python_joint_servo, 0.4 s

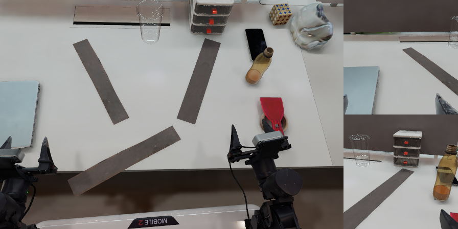R joints 0 16 0 16 -7 -2, 261 -276 165, 99 13 -3, 13 -99 3, 86. L joints 11 2 2 -3 14 -1, 248 306 163, 99 -5 -10, -5 -100 1, 86. Camera -3 10 859, 41 -10 -91, -8 -99 7
right.servo_j([0.005, 0.285, 0.005, 0.273, -0.116, -0.034])
right.gripper.move(0.086)
left.servo_j([0.194, 0.043, 0.039, -0.056, 0.250, -0.020])
left.gripper.move(0.086)

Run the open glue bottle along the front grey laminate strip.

right.servo_j([-0.296, 1.250, 0.223, 0.890, -0.344, -0.060])
left.servo_j([0.489, 0.339, 0.348, -0.513, 0.778, 0.477])
